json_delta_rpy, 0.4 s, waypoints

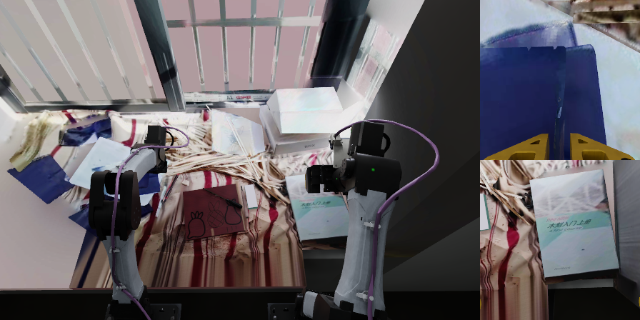R 269 -280 316, 46 -2 -89, -2 -100 2, 93. L 493 286 48, 37 40 -84, 15 -92 -37, 8. Camera -95 -48 942, 57 0 -82, -1 -100 0

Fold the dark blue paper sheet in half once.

{"right": {"position": {"x": -0.1, "y": 0.0, "z": 0.1}}, "left": {"position": {"x": 0.9, "y": -6.5, "z": -0.5}, "rotation": {"roll": 0.1, "pitch": -0.1, "yaw": 0.0}, "grip": 0.00}}
